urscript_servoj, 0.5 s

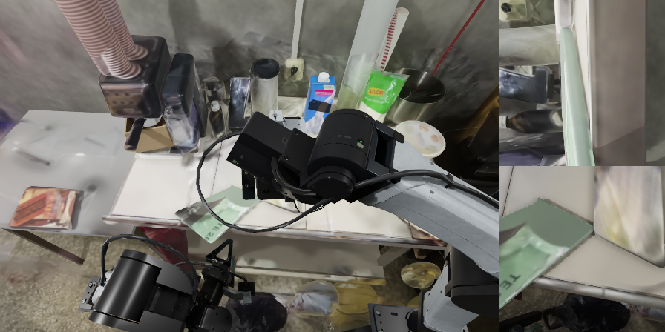R joints 72 106 128 -88 28 58, 193 -13 459, 55 18 -81, 19 -98 -10, 98. L joints -98 125 18 68 -79 50, 130 101 165, 95 -29 -12, -12 1 -99, 98. Camera -77 -1 868, 58 9 -81, 9 -99 -4
servoj([1.2653, 1.8581, 2.2253, -1.5387, 0.4937, 1.0076]) # right
rq_move(0) # right
servoj([-1.7173, 2.1830, 0.3059, 1.1928, -1.3811, 0.8722]) # left
rq_move(2) # left

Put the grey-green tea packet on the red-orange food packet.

servoj([1.2664, 1.8595, 2.2253, -1.5387, 0.5020, 1.0110]) # right
servoj([-1.7148, 2.1725, 0.2902, 1.1601, -1.3775, 0.8709]) # left
rq_move(1) # left
